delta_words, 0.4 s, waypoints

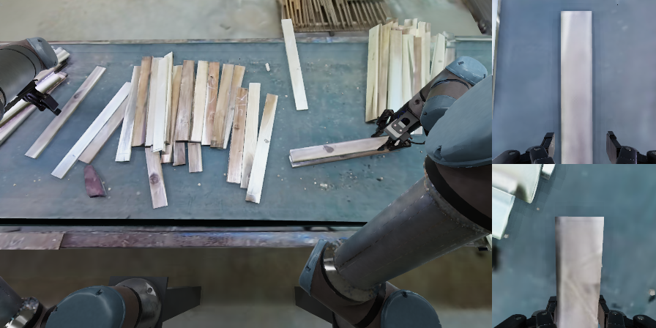R 441 714 423, -20 98 -3, 16 0 -99, 45. L -719 709 562, 1 100 0, -95 0 32, 60. Camera 767, -1 90 43, 100 1 0

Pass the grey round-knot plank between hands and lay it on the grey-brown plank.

R down 7 ccw 1 close 40 L right 1 down 10 near 1 tipaway 0 close 1
